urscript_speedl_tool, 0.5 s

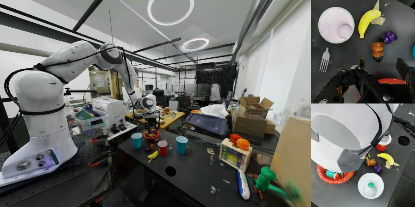R -32 422 701, 3 95 -30, -99 7 14, 60. Camera 559, 0 21 98, 100 1 0

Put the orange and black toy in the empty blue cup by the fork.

speedl(in_tool([-0.007, 0.002, 0.033, -0.02, 0.02, -0.08]), a=5)
rq_move(78)
